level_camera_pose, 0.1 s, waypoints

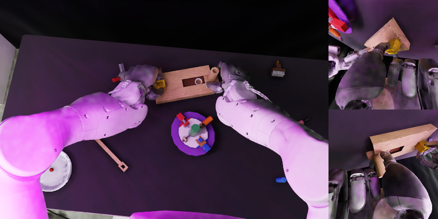R 169 912 351, -28 94 20, -60 0 -80, 35, tips -49 -73 200, -45 -117 200, -24 -78 97, -4 -79 90, 16 -86 80. L -14 898 324, 34 94 7, -19 0 98, 22, tips -43 84 193, -42 116 194, -24 82 99, -5 83 92, 16 87 82. Camera 953, 0 97 26, 100 0 0
R542728338472594520440500420035t500500500i500500500m500500500r500500500l500500500 L497724331534594507481500598022t500500500i500500500m500500500r500500500l500500500

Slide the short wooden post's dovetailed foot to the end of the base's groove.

R543728337472594521440500420038i500501500 L497724331534594507481500598000
